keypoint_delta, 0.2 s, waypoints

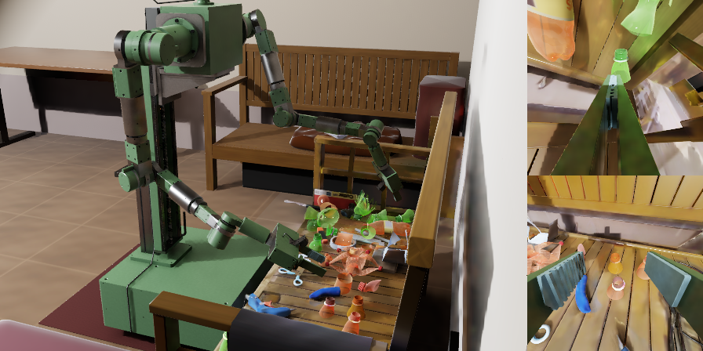R 158 756 1342, 88 48 -6, -7 1 -100, 68. L 516 796 1936, 46 87 15, -18 -8 98, 0. Base. Camera 916, 0 34 94, 100 0 0

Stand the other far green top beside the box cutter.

R500500500501500505500500496 L499503501494497538507503459 B500500500
